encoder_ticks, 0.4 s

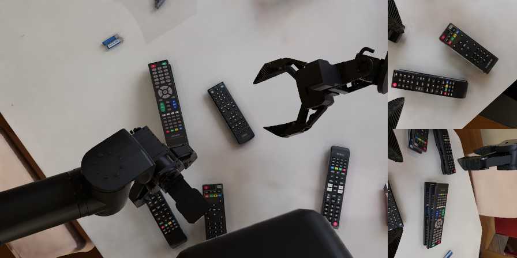R joints -49 -62 95 -87 -39 -20 34, 346 -145 157, 7 82 -56, 100 -8 0, 94. L joints -61 40 -103 -117 -27 17 -72, 248 70 124, -14 -2 -99, -41 91 4, 95. Camera 166 35 1224, 16 -5 -99, -28 -96 0
1489,1338,3131,1058,1604,1822,2436,94,1358,2504,874,721,1741,2247,1230,95

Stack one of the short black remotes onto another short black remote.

1489,1338,3131,1058,1604,1822,2436,95,1361,2520,886,709,1746,2272,1231,95
